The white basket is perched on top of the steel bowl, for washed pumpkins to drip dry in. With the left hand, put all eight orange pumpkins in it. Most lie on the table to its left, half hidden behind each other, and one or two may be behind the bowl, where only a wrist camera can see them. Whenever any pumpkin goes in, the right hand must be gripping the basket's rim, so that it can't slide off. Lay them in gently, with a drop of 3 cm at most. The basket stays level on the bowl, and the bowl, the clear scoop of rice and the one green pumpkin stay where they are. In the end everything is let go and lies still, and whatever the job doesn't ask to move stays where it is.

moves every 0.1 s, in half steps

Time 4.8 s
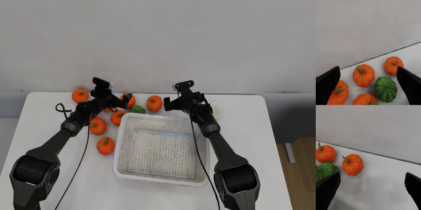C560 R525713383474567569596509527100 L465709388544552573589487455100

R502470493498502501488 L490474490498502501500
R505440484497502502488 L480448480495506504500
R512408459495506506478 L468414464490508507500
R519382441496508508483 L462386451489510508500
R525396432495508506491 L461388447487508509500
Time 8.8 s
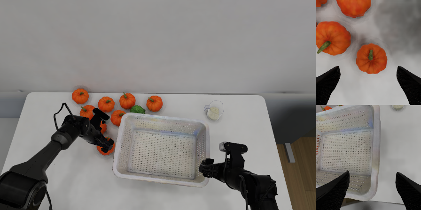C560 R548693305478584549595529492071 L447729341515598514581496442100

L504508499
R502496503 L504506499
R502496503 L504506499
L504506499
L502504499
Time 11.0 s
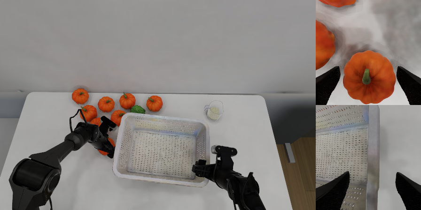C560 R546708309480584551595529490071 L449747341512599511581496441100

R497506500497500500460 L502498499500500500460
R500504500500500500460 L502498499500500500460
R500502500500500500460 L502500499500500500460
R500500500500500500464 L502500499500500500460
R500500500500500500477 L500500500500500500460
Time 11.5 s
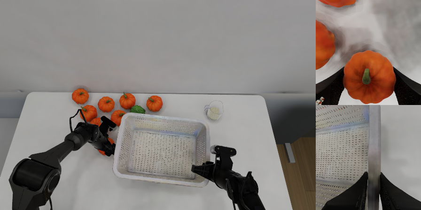C560 R545708309480584551595529489015 L449747341512599511581496441072

R500500500500500500486 L500500500500500500460
R500500500500500500486 L500500500500500500460
R500500500500500500486 L500500500
L500488500
L500480500
L497476500
L498470501
L498468504
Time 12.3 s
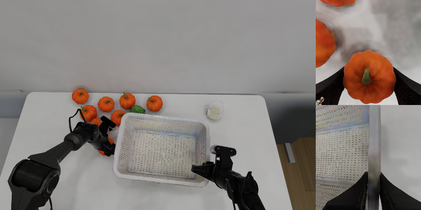C560 R545708309480584551595529489015 L449745340512599510580496441072

L498466507503498500490
L497464510
L497466510
L497472510
L497478510
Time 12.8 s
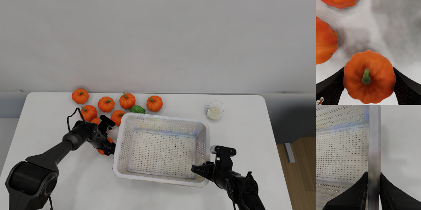C560 R545708309480584551595529489015 L449743340512599510581496441072

L497482510
L497482510
L497482510
L499486508
L499490506
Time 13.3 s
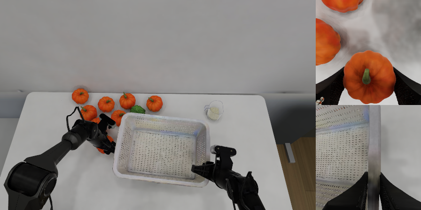C560 R545708309480584551595529489015 L449741341512599511581496441072

L500496503
hold
hold
hold
L488470501508504494490
L478438504517508490490
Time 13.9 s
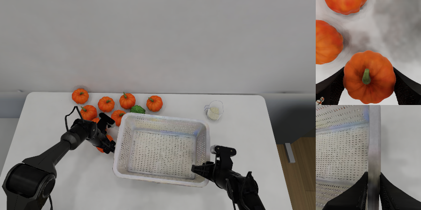C560 R545708309480584551595529489015 L448737341513598514580497441072

L478404501522514489490
L486388495523518488490
L504382485520524490490
L518382477518526491490
L533384474514528492490
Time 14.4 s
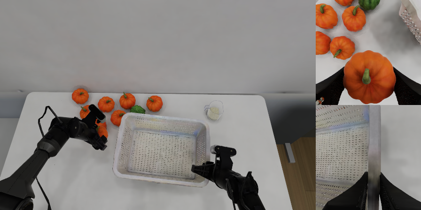C560 R545708309480584551595529489015 L447713340523594527572502430072

L545382474514528492490
L559386469512530493490
L573394461511532495490
L587408453506532495490
L597420449505532496490
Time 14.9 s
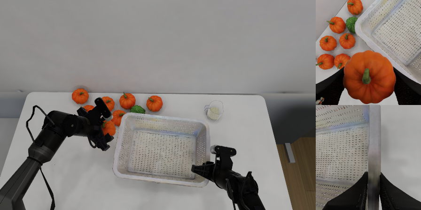C560 R545708309480584551595529489015 L460689334533590529556507418072

L594454449502528499490
L586484452498522501490
L578504458497518502490
L572532467495518504490
L565556474492520506490
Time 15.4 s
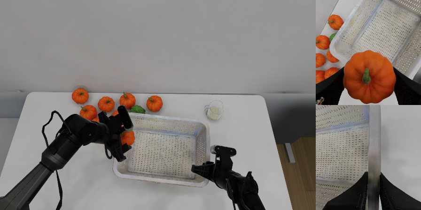C560 R545708309480584551595529489015 L477685325537590524542507409072

L563572478490520507490
L554584483489522508490
L547594486488522511490
L542598486487522512490
L532600486484522512490
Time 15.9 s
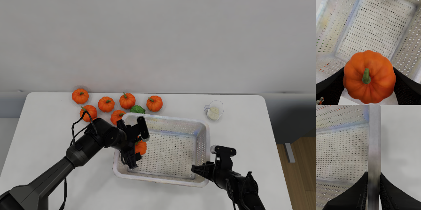C560 R545708309480584551595529489015 L485700322532594512529502404072

L523594488483520510490
L516584488483518510490
L515572489486514508490
L509560488488512507490
L506550488488510507490
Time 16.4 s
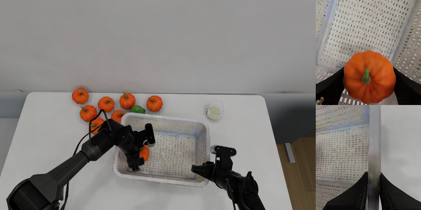C560 R545708309480584551595529489015 L487713321526596501520496402072

L503544488488508507490
L502540489489508505490
L503534490491506504490
L503530490491506504490
L501530492489506505490
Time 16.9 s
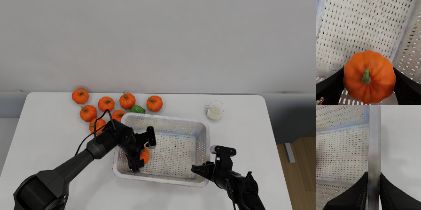C560 R545708309480584551595529489015 L487718320523597496518492402072

L501530492491506504490
L502524493492504503490
L504518495494504502490
L504514495
L504512495
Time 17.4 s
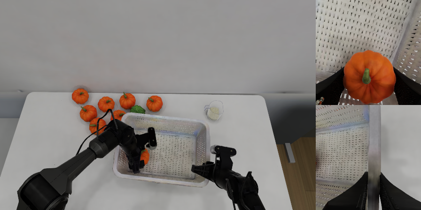C560 R545708309480584551595529489015 L487720320521598494517490402072

L504512495
L504514495
L504510495
L502506496
hold
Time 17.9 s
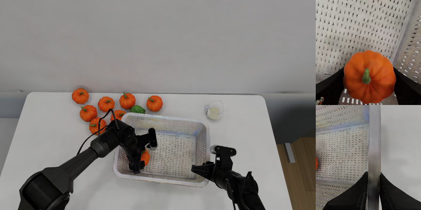C560 R545708309480584551595529489015 L487722319521597492516489402072

hold
hold
L500502500500500500514
L500500500500500500511
L500500500500500500508
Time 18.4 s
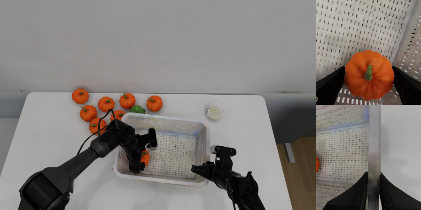C560 R545708309480584551595529489015 L487722319521597492515489402081

hold
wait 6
L503472500506494495500
L507442502513488491500
L502408509519478486500
L492384513523470483500
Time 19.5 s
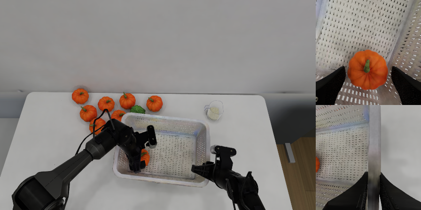C560 R545708309480584551595529489015 L488713319526597499521493403081

L473384525524462485511
L459390535522458489511
L441406548518454491512
L425418557517452493508
L419442562514454495500
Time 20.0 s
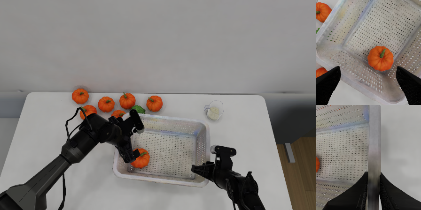C560 R545708309480584551595529489015 L479695327530594518547502412099

L421458561510458497500
L433470551509466498500
L435480550507466500500
L430486554507464500500
L437488549507468500500
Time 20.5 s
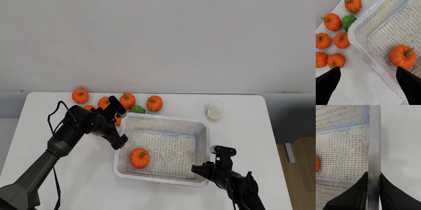C560 R545708309480584551595529489015 L465692337524593527567504426099

L436500552506466501500
L435510557506464501500
L441514555506466501500
L443528557504466502500
L443538557502466503500
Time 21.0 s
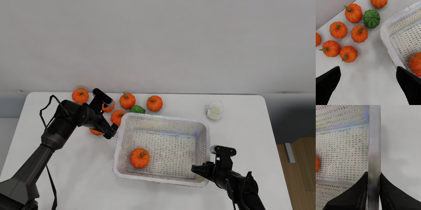C560 R545708309480584551595529489015 L454696346517593531581505442099

L448540551501468504500
L449550549500468503500
L451558548500466503500
L453558547500468503500
L456568542496468505500
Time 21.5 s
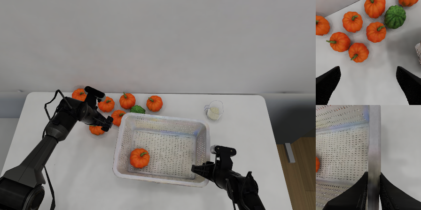C560 R545708309480584551595529489015 L446707354508595531592505460099

L461574538496470505500
L466572535496470505500
L473552527500478503500
L478544521498482504500
L483538517498486504500
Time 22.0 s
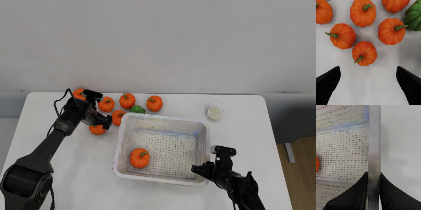C560 R545708309480584551595529489015 L441720358501596526596506474099

L485538516498486504500
L486530518500488503500
L487520519503490500500
L490514520504492502500
L490510520504492502500
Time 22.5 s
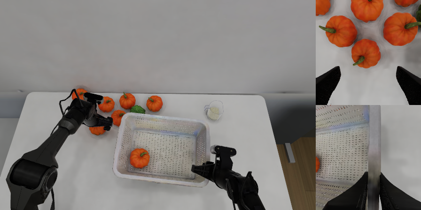C560 R545708309480584551595529489015 L440727359498597522598507480099

L490510517504492502500
L492510516504494502500
L492510516504494502500
L492506516504496502500
L493500515506496501500
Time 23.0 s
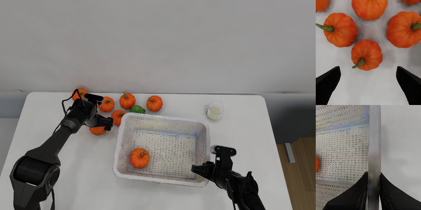C560 R545708309480584551595529489015 L439730360496598521598507482099

L493494515506498501500
L493494515506498501500
L492494513506498501500
L494494512
L494496509
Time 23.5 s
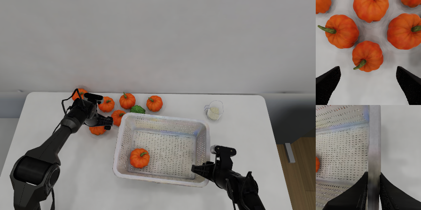C560 R545708309480584551595529489015 L439730361496598522598508483099

L496496508
L498498504
hold
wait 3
L498530504
L497558510
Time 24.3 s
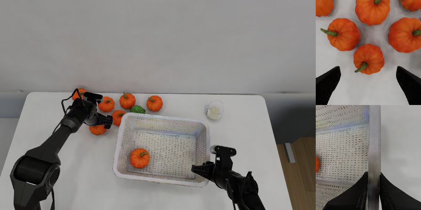C560 R545708309480584551595529489015 L439731362496597524598508483099

L496568508
L494576502
L494570502
L494564502
L494552499
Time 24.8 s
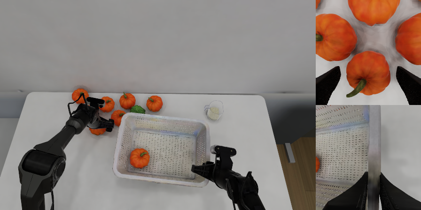C560 R545708309480584551595529489015 L438744365496597524598508483099

L496534495
L498518494
L497510492497500500460
L497508492497500500460
L498508491497500500460
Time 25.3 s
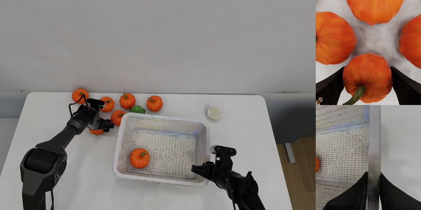C560 R545708309480584551595529489015 L438746365496597524598508484073

L498508491497500500460
L498508491497500500460
L498508491496500501460
L498508491497500502460
L500482490
L502454486
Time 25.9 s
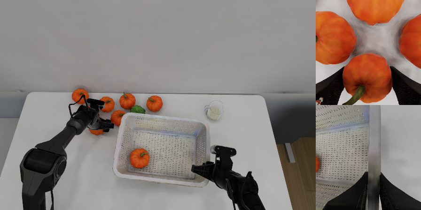C560 R545708309480584551595529489015 L437746365496597524598508484073

L503458488
L504462495
L505472504
L508476507
L508476507
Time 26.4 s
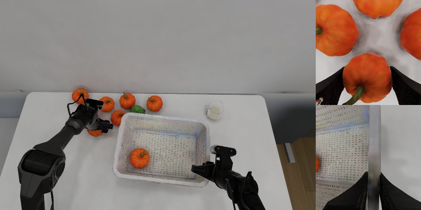C560 R545708309480584551595529489015 L436744362495598521598509484073

L508476507
L506480508
L506484508
L506490505
L504494502
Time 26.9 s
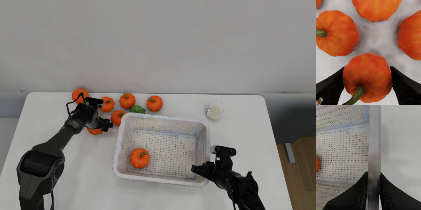C560 R545708309480584551595529489015 L437741363495597523598509484073

hold
hold
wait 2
L502462499508504497490
L504426495516510495490
L510388490521516495490
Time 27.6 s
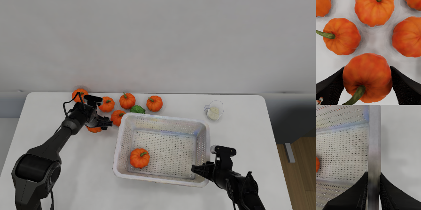C560 R545708309480584551595529489015 L438732363497596528598508482073

L515374487524520495490
L526370481522522496490
L534374472517522500490
L546380464514524502490
L556380464514526502490
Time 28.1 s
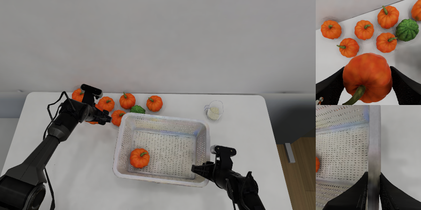C560 R545708309480584551595529489015 L445704360505590543594510468073

L566384461514526502490
L575390457512526503490
L575418460510522503490
L570442464506520505490
L565456467506516505490
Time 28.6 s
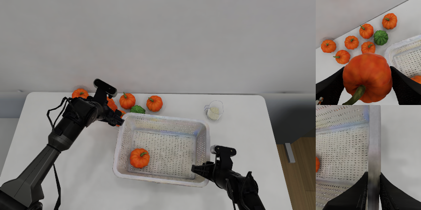C560 R545708309480584551595529489015 L461684352512586549587514453073

L547472476504512505490
L549488476504510505490
L558500475502510506490
L573508471502512506490
L557510480501508504490
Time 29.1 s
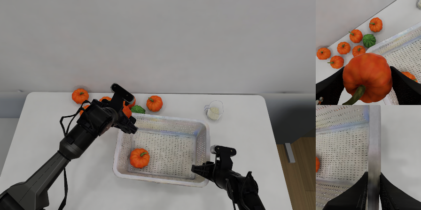C560 R545708309480584551595529489015 L474680345515585550582518445073

L551536485498508507490
L551556488495508511490
L558570487495510514490
L546562491495508511490
L538570497494506512490
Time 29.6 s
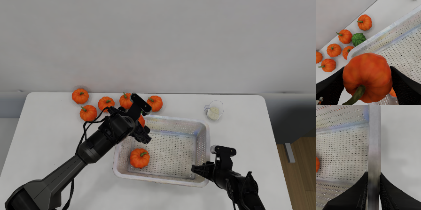C560 R545708309480584551595529489015 L484688341513587547577521439073

L531582502492506513490
L534596502491508514490
L527582503492506513490
L518584504491506514490
L510586507489504515490
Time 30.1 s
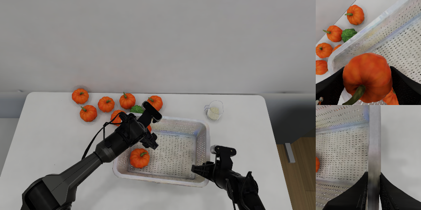C560 R545708309480584551595529489014 L489702340507591541572523435073

L509586508489504515490
L509578508491506514490
L508550507494504509490
L505540506496504508490
L504538505496504508490
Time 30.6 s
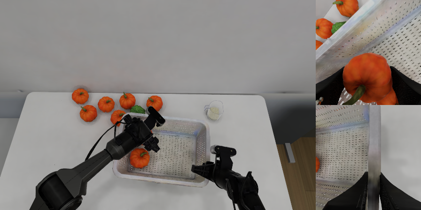C560 R545708309480584551595529489014 L490713341502593535570524433073

L501540504494502509490
L500540503494502509490
L498536501495502506490
L497534500495502506490
L497534500495502506490
